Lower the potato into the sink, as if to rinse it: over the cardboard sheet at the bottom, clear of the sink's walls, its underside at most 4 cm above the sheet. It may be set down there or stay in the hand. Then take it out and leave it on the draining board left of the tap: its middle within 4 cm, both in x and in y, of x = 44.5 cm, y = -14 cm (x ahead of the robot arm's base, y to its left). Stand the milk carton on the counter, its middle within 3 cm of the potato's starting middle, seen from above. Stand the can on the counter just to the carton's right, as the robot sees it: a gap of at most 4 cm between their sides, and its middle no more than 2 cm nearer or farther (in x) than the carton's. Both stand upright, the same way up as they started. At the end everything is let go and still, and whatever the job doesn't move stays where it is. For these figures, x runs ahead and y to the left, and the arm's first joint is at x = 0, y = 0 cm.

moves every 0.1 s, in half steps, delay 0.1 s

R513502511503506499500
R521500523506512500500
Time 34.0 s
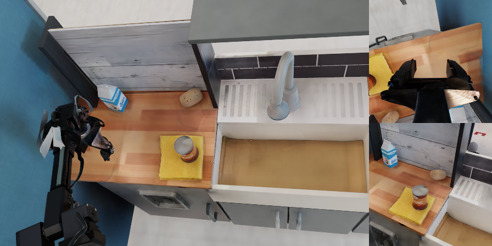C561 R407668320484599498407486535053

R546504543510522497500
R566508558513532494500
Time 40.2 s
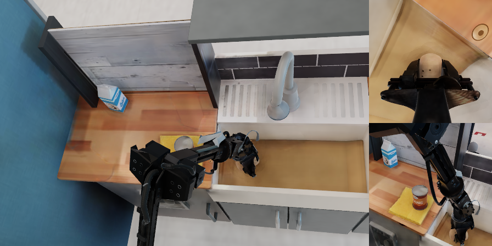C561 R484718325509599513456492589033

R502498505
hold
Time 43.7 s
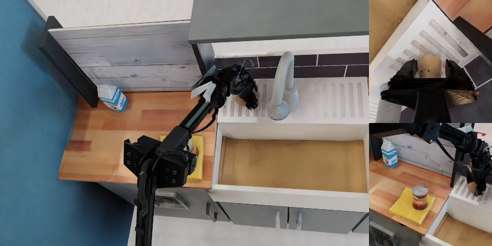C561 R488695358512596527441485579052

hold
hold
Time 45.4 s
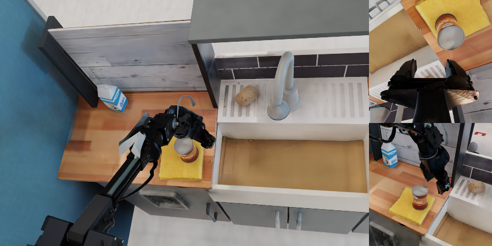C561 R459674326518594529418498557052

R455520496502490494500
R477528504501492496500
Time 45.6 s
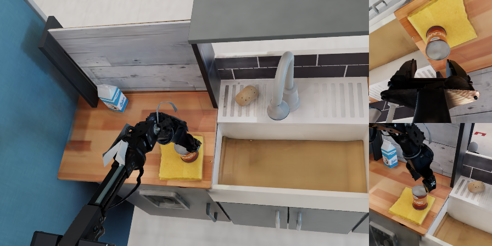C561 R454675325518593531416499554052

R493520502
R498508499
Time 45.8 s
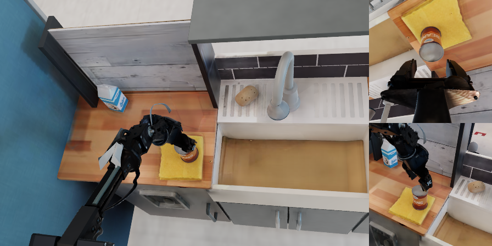C561 R453676326518593533415498552052

R501506498
R503504499
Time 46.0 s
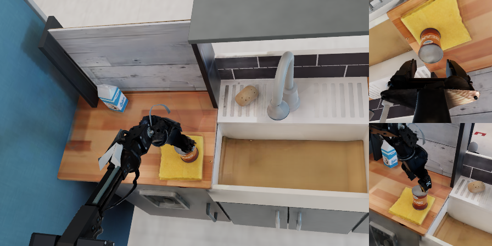C561 R453676326518593533415498552052

R503504499
R503504499
hold
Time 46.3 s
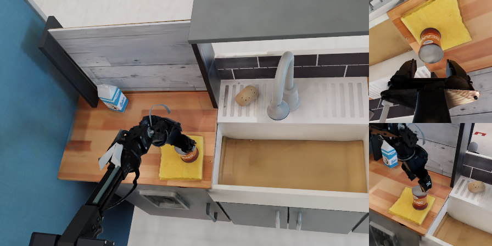C561 R453676326519593533415499552052

hold
hold
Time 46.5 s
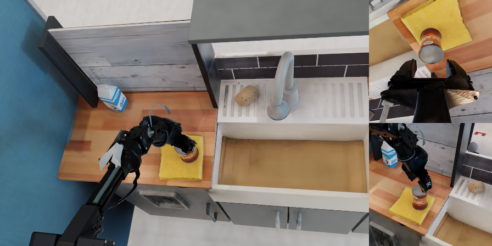C561 R453676326519593533415499552052

hold
R501514498
R503530499
R501544496
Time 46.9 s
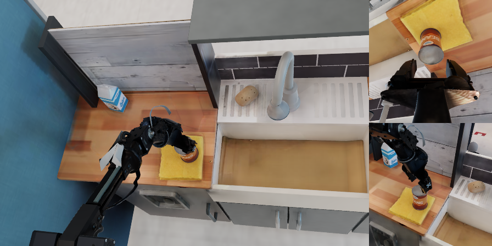C561 R453679326519592534415499552052

R499550497
R500544496
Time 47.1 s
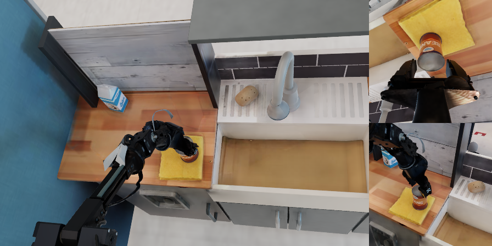C561 R453683326519592534415498552052

R499536497
R500518500497500501474
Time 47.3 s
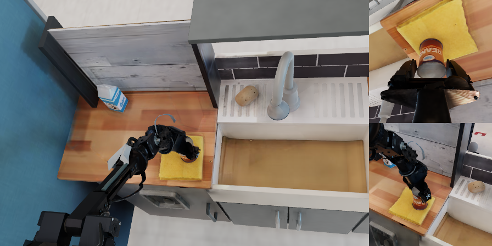C561 R453687326519592533415499553052

R500506500497500501474
R498500499500500500483
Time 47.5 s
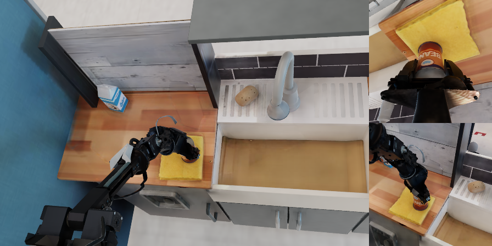C561 R453688326519593533415499553044

R500500500500500500484
R500502500500500500484
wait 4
R500482500
R499462497
R502448511500508500490
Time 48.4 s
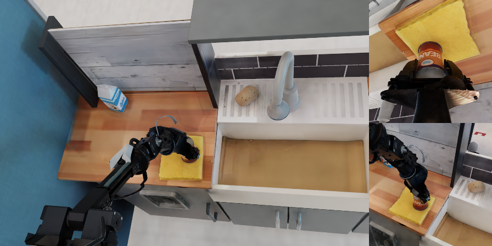C561 R453687324519593530415500553043

R505444525502514501490
R512460564504528500490
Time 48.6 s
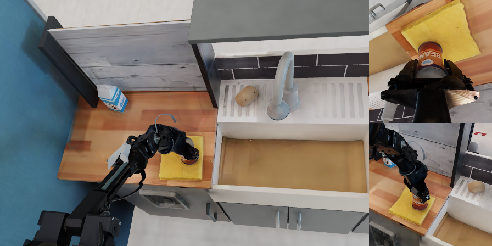C561 R454683326521594529417502555043

R517480587502540501490
R524498607500546500490
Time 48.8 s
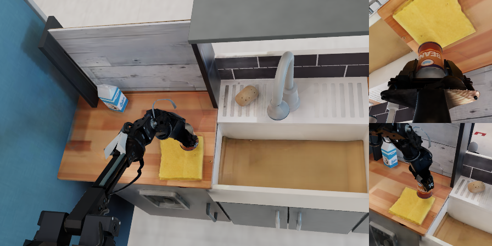C561 R456678335524592530426497568043

R531512612496552499490
R528522598496544499490
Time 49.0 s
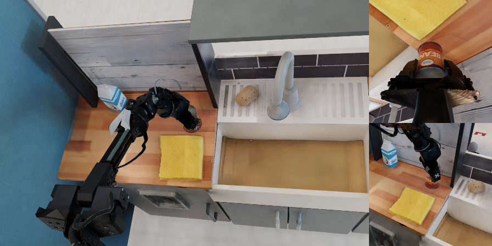C561 R459679346529593524441498581043

R523534577496534499490
R516548544496520499490
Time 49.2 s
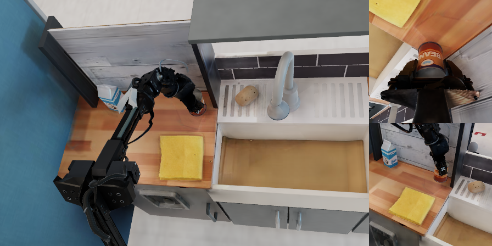C561 R461682355532593520451498587043

R511554521498510499490
R509544505
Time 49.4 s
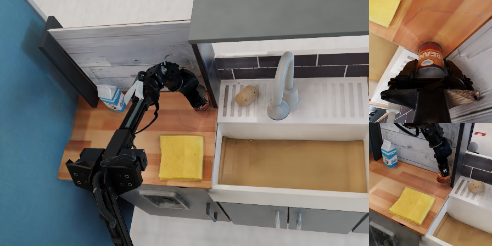C561 R462686356532593517454499589043

R507528505
R505510504
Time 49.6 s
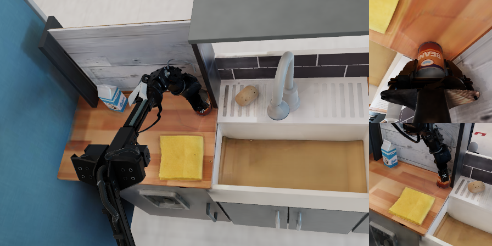C561 R462690357533593517455499589043

R504506501
R502504501
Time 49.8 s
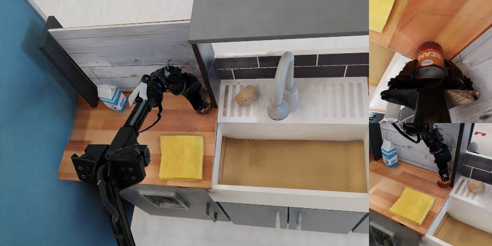C561 R462690357533593518454499589043

R502504501
R502504501
R502504501
R502504501
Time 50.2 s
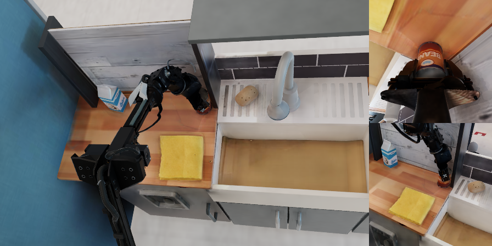C561 R462690358533593518455499589043

hold
hold
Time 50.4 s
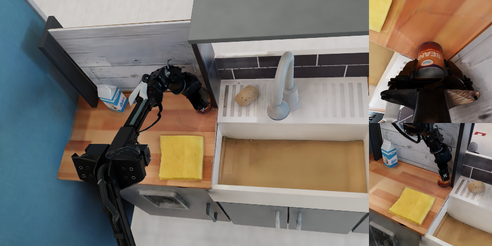C561 R462690358533593518455498589043

hold
hold
R500500500500500500514
